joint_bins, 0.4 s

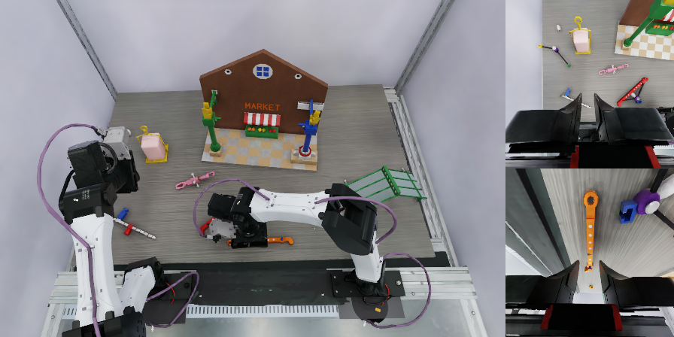R joints 69 112 82 -60 0 -23, 128 -4 42, -2 -1 -100, 100 4 -2, 40. L joints 14 51 61 -51 11 9, 244 339 238, 76 0 -65, 0 -100 1, 23. Camera -162 7 966, 50 1 -87, -1 -100 -2

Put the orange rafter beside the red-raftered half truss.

129 130 121 138 129 128 119 128 128 128 128 128 128 67
